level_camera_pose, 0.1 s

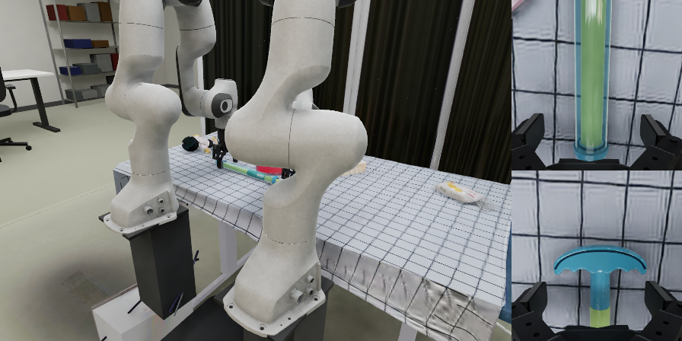R 138 491 1036, 0 100 0, -61 0 -79, 85. L -113 494 1225, 0 100 -1, -60 -1 -80, 85. Camera 520, 0 39 92, 100 0 0
R535623509500600500439500421085 L472624556500600499440499420085

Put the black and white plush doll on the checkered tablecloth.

R535606507500600500439500421085 L471607558499600499439499420085
